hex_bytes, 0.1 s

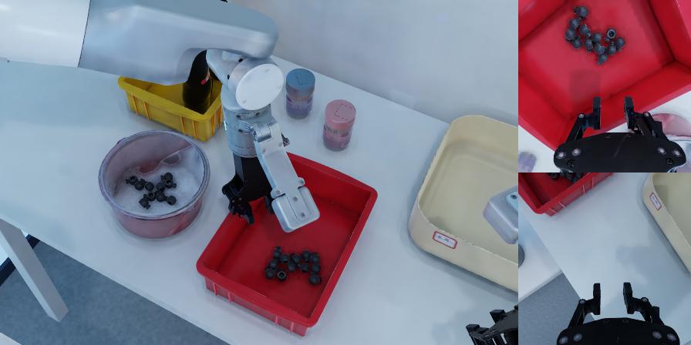R 254 659 269, -23 89 41, 87 0 49, 27. L 0 752 481, 7 99 -10, -87 1 -48, 26. Camera 853, 0 81 59, 100 0 0

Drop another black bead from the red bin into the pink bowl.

8008008008008008009C18427E68827E97E985D9C5
